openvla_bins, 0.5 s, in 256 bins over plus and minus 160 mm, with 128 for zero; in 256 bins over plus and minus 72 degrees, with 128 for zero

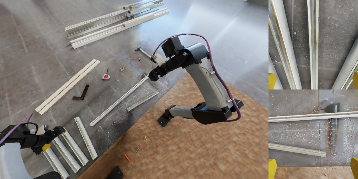R 146 -110 516, -29 10 95, 75 -59 29, 92. L -523 328 518, 2 46 89, 64 -69 35, 93. Camera 729, 0 -44 -90

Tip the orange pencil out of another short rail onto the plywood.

128 128 128 128 128 128 254 128 128 128 128 128 128 255
